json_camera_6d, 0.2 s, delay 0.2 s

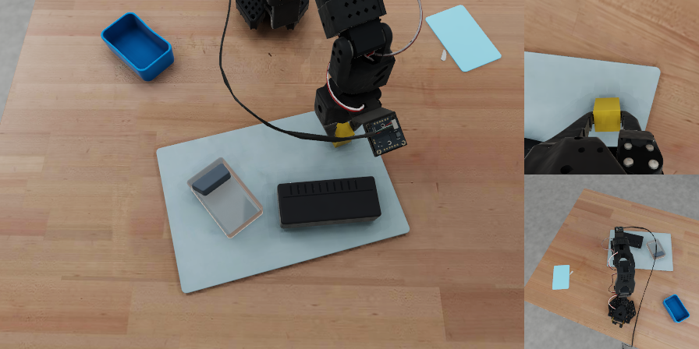R 109 -60 487, 5 43 90, 93 -35 12, 23. Camera 469, -1 -33 -94
{"arm": {"position": [0.109, -0.060, 0.487], "rotation": [-0.367, -0.831, 0.418, 0.929, -0.351, 0.119], "gripper": 0.023}}

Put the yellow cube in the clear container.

{"arm": {"position": [0.108, -0.069, 0.469], "rotation": [-0.368, -0.840, 0.398, 0.929, -0.350, 0.120], "gripper": 0.000}}
